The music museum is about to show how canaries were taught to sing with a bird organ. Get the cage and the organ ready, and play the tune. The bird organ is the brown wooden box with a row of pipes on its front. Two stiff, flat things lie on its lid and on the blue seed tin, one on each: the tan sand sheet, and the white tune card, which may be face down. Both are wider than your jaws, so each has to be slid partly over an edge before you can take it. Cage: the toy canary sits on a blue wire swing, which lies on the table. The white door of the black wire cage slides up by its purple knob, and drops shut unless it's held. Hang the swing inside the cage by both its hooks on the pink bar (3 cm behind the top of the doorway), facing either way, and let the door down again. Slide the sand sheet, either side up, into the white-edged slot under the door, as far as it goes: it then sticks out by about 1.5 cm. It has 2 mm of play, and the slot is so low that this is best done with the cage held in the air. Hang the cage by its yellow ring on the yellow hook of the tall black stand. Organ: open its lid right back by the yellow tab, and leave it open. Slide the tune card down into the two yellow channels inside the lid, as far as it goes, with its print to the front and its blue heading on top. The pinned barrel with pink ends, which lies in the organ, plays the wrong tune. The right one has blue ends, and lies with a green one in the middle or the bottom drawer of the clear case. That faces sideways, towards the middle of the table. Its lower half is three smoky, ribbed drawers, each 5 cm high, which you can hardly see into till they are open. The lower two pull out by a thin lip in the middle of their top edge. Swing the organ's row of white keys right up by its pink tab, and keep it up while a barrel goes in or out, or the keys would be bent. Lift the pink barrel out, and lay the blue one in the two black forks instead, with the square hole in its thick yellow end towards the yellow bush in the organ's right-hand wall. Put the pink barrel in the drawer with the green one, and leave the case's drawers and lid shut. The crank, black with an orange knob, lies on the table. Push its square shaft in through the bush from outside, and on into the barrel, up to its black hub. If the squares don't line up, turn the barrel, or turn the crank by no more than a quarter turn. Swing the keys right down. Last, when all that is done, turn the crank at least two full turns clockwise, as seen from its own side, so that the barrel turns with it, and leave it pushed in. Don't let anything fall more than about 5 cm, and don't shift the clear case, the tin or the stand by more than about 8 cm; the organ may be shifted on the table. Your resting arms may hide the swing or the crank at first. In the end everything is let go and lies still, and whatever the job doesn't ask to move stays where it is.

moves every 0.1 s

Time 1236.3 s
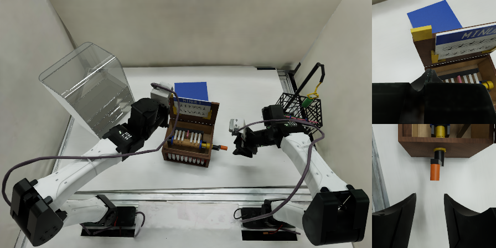C560 R546686332427567516519498598041 L484658361536537586592500461000

R500504497 L505485536505504498500
R501503498 L509486538504502498500
R501502502500500499500 L510488535504502498500
R501500505501501500500 L509489531504502498500
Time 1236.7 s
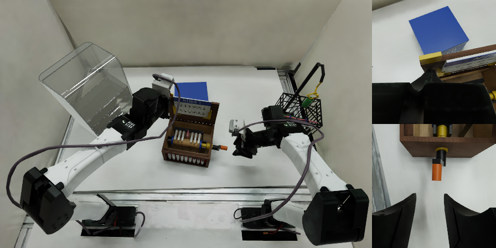C560 R546687331427567515519499598041 L485658369536538585592500461000

R490507512502502499500 L508489530504502498500
R480513520503503499500 L507490530504502498500
R475519519503503499500 L506491531504501498500
R476520516502502498500 L506491532504501498500
